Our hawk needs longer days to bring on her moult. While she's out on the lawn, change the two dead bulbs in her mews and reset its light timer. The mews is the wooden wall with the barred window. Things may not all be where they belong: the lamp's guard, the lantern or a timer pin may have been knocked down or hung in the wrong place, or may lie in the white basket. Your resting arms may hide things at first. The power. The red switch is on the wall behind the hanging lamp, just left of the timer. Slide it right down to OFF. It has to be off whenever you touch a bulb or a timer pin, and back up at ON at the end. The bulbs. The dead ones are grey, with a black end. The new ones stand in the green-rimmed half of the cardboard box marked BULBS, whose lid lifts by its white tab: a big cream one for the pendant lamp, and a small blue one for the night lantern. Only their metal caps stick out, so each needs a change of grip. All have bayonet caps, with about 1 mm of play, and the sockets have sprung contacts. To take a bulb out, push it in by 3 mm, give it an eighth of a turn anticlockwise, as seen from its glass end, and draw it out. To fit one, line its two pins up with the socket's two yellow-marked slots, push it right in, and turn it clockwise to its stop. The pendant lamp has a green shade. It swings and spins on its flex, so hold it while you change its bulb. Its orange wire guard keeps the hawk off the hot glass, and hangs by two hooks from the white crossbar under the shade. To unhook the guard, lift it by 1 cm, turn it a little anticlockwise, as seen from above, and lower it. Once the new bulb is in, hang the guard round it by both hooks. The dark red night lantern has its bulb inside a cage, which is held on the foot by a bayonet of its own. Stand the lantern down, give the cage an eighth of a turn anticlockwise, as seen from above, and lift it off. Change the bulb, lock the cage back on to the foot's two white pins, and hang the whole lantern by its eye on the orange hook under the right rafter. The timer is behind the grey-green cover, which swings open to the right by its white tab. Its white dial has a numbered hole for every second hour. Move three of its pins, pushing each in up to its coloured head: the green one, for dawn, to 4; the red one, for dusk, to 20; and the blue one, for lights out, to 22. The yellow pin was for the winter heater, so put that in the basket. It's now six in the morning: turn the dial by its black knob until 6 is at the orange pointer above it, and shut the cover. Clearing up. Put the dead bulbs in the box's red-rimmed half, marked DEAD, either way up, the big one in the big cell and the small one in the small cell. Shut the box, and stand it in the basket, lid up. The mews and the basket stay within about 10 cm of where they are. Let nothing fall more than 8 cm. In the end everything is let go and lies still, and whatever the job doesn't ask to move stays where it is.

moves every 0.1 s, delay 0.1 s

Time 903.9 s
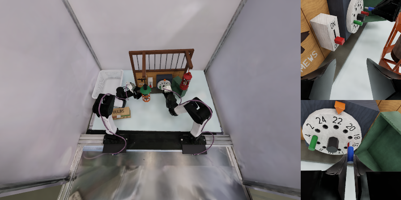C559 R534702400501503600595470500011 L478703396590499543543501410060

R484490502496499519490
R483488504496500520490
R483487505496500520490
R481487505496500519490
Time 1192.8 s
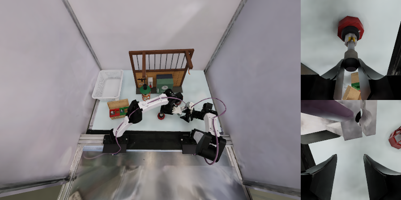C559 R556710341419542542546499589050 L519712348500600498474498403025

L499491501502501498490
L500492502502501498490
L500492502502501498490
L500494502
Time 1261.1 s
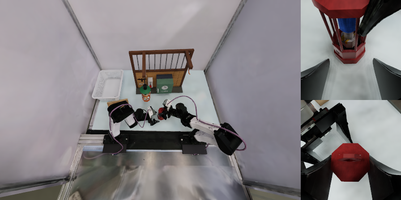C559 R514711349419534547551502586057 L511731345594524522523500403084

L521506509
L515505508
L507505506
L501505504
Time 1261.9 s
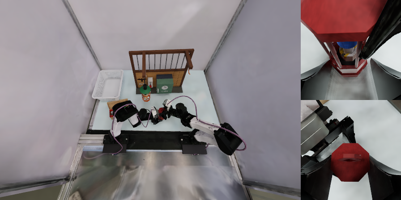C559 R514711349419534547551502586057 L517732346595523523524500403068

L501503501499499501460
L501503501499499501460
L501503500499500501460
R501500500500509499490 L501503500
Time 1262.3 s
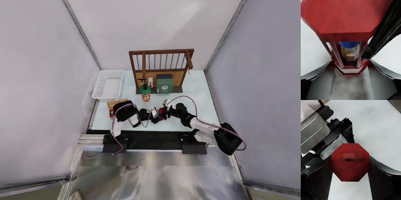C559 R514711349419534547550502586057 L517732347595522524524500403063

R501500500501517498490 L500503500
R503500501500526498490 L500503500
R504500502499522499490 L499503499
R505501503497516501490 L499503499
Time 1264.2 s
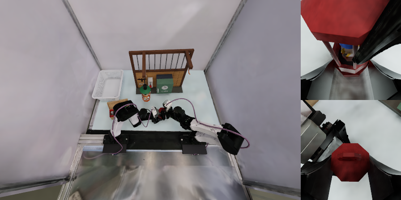C559 R515710349429535561566501575057 L518732347595522523524500403063

R496500495502490498515 L498502499
R497499499503494498500 L498502499
R499497503503497499500 L498503499
R500497505504498499500 L498502499
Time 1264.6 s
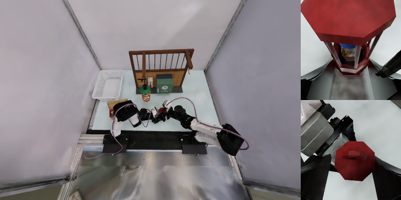C559 R514711347424537554559503581072 L518732347595522523524500403063

R500497505503499499500 L498502499
R500497505 L498502499
R499496504 L498502499
R499495503502492501500 L498502499
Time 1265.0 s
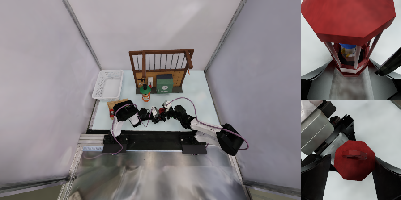C559 R515712347424537553557500582072 L518732347595522523524500403063

R498495502502483501500 L498502499
R497494500501475501500 L498502499
R492492495502468502500 L498502499
R488489490502464502500 L499502499
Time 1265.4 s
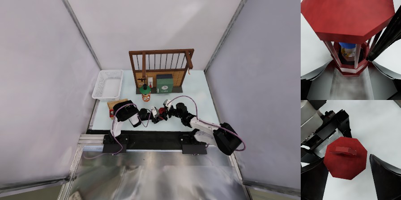C559 R517713350419538545548500588072 L518732347595522523524500403063

R489491487502462502500 L498502499
R491492486502463502500 L498502499
R494493485501463502500 L499502499
R496494485501463502500 L499502499
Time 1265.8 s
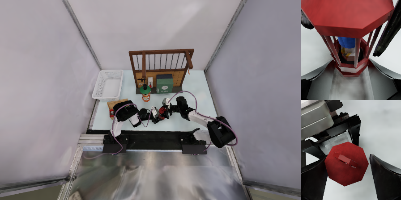C559 R515712349409538517519500598072 L518732347595522523524500403063

R498495485500464502500 L499502499
R500496485499473502500 L499502499
R502496486499484502500 L499502499
R504496488500492501460 L499502498
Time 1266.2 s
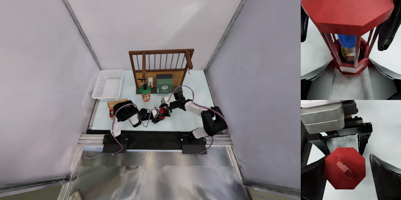C559 R513712348408537490489499599072 L518732347595522524524501403063

R502496488498495501460 L499501499
R500495491497497501460 L499502498
R500494494497498501460 L500501497
R500495494497499501460 L500501497
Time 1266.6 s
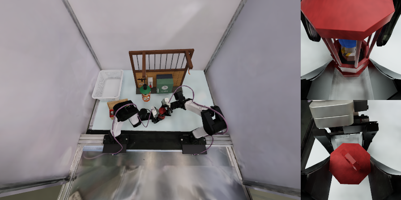C559 R514712347408537486484497599057 L518732348594522525525501403063

R500495495497499501460 L500501498
R499495497497507501490
R499495498497515501490
R499495500497522501490
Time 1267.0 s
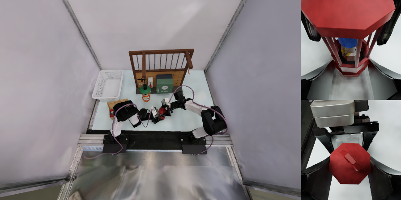C559 R514712346408537487485498599057 L518732347595522523524500403063

R498495503499527501490
R497495510499530502490 L499500505500497500490
R496495512499532503490 L498500507500496501490
R497495513498532503490 L498500507500496501490
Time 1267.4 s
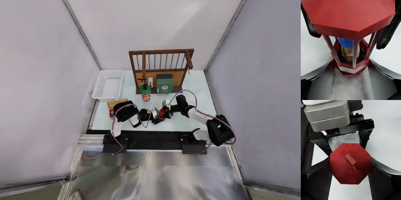C559 R515712345408538506505498600057 L518732344596522519520499402063

R497495513499533504490 L498500507500496500490
R498495513499533504490 L498500507500496500490
R499494513499534505490 L499500507501496500490
R499494513500534506490 L499500507501497500490
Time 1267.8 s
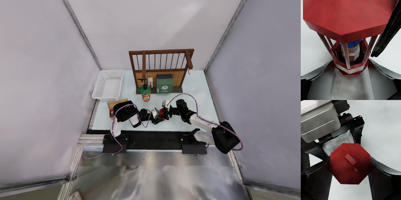C559 R515712346413540529531497595057 L518732344595522520520499402063

R500494512500534506490 L499500507501497500490
R500494511500526507490 L499500506501497500490
R500494510500519507490 L499500506501497500490
R500495509500512508490 L499500506501497500490
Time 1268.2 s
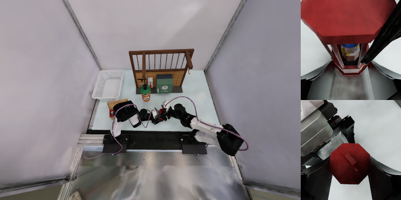C559 R515712347423541549552497585057 L518732345595522520521499402063

R499494507502508507490 L499500506
R498494506502507507490 L499500506
R498494506502507507490 L499500506
R498494506501507507490 L499500506
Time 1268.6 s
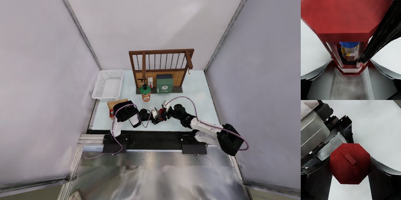C559 R515712347424540551554497584057 L518732345595522520521500402063

R499494506501506506490 L500500506
R500494506500505505490 L500500506
R500494505500505504490 L500500506
R499495505500504503490 L500500506
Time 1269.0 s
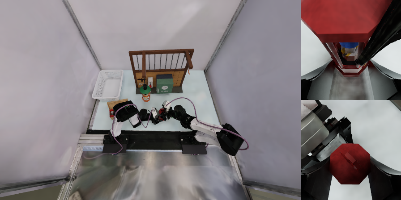C559 R515712347424538553557499582057 L518732345595522520521500402063

R499495505501503502490 L500500506
R499495504 L500500506
R499495504 L500500506
R499495504 L500500506
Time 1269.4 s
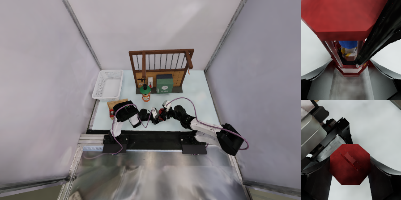C559 R515712348425537554559501581057 L518732345595522520521500402063

R499495504 L500500506
R499495503 L500500506
R499495503 L500500506
R499495503 L500500506
R499495503 L500500506
R499495503 L500500506
R499496503 L500500506
R500496503 L500500506
R500496503 L500500506500497500522
R499496503 L500500506500497500522
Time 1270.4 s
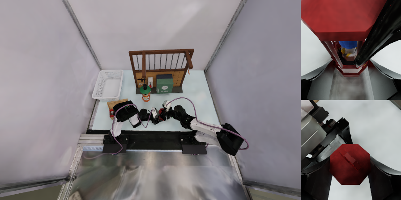C559 R515712348425537555559501581057 L518732345595522520521500402063

R499496502 L500500506500497500522
R498502496501496498490 L504494502501501497500
R499507493499494496490 L504494499501502497500
R499508492498494496490 L505493499501503497500
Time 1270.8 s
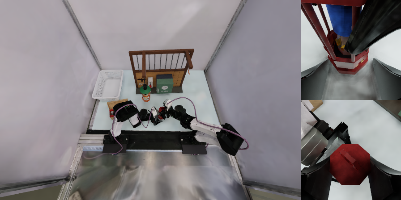C559 R515709350426532560563501578057 L517734346593526525526500403084

R500508493498495496490 L505494498501503497500
R499507493498495496490 L505494498501503497500
R500506495499496497490 L505494498501503497500
R500503497 L493487495501503497500
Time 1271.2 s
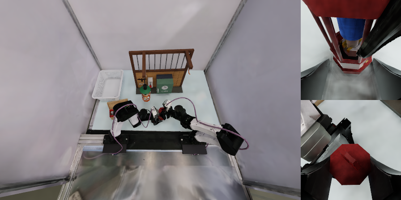C559 R515710349425535557560500580057 L516734347593526525526500403084

L481481492501502497500
L471476489501502498500
R500498502 L470472487502502498500
R500498502 L480470488503504496500
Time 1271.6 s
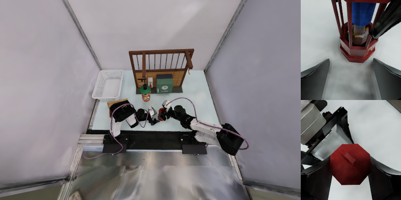C559 R514711348424536554558500581057 L509733346592528526528498404084

R500496501 L493474490504505495500
R500495500499501500490 L500480492505506495500
R501493499 L504484493505506496500
R501492499 L505483494505505495500
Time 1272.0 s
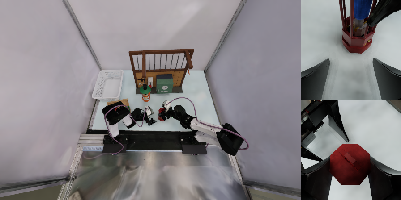C559 R514711348424537554558500581057 L504730345592529526529496404084

R501488498 L505483495506505495500
R501488498 L506481496506505494500
R501489498 L506481497506504494500
R501490499 L506483498506503495500
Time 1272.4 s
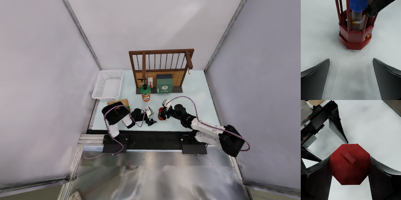C559 R514707348424537554558500581057 L504730344593529524526496404084

R501492498 L504487499504502496500
R501491498 L503493499503501498500
R501490498 L501498500
R501490499
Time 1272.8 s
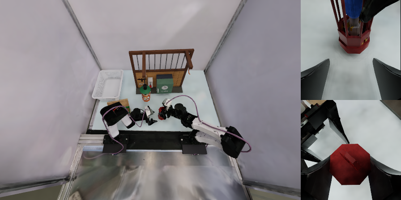C559 R514705348425537554558500581057 L506726344594524524524500403084

R501493499
R501497499 L500503500
R501498499 L499503500
R501498499 L499503500
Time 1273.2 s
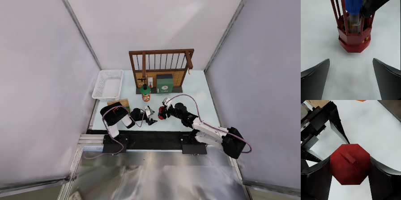C559 R514703348425537554558500581057 L506726344594523524524500403084

R501497500 L499503500
R500496500 L500502500
R500497500 L500502500
R500498500 L500502501
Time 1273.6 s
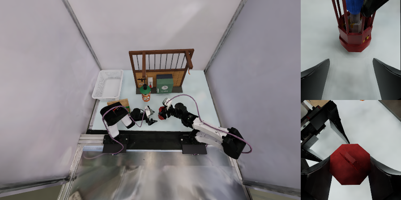C559 R515703348425537554558500581057 L506726344594523524524500403084

L500502501
hold
hold
hold
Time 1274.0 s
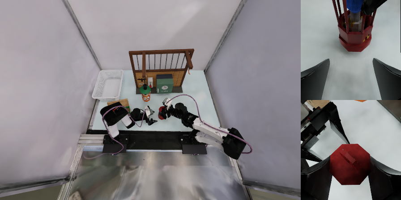C559 R515703348425537554559500581057 L505726344594523524524500403084

hold
R500485500
R501471500
R510457505
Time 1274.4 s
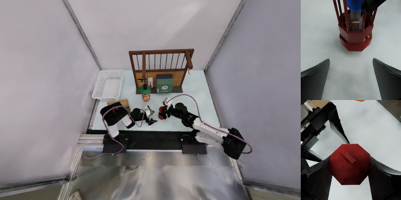C559 R515702348425537555559500581057 L505726344594523524525500403084

R519452509500502500490
R535460513499503497490
R545469515497502495490
R549473514497501494490
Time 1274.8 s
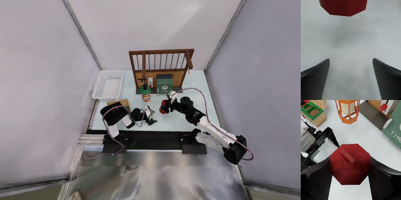C559 R521682353427530561564500576057 L505726344594524524525500403084

R547472512497499494490
R543470509497496495490
R540469508497495496490
R539471510497494497490
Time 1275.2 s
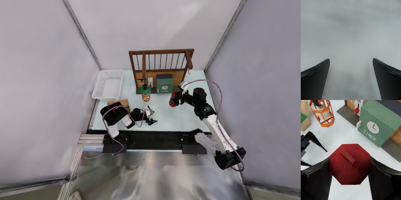C559 R538668361435530569572496569057 L505726344594524524525500403084

R537473510497494498490
R531478511496493499490
R525480511496493500490
R516486512496492500490
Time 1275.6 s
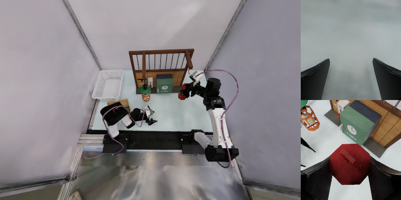C559 R553655369439531573575494565057 L505726344594524524525500403084

R510489512497492501490
R503495512497493501490
R499501512497493501490
R497505510497494501490
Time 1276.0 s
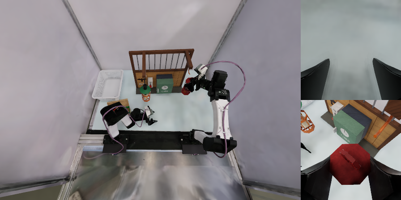C559 R559649375438532572574494567057 L505726344594524524525500403084

R496505506498494501490
R496505505498495501490
R495503505499495501490
R495502506499495501490
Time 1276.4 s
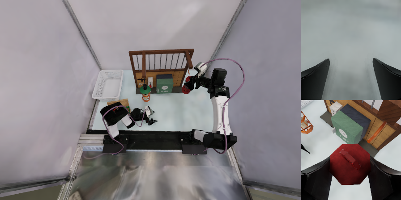C559 R559650378438533571574495567057 L505726344594524524525500403084

R495502508499495501490
R495502509499495501490
R495502507499495501490
R495503504500496501490
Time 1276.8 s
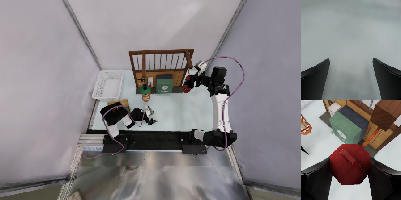C559 R559649380438534571574496567057 L505726344594524524525500403084

R495503501500496501490
R495503500500496501490
R495503500500496501490
R495504500500496501490
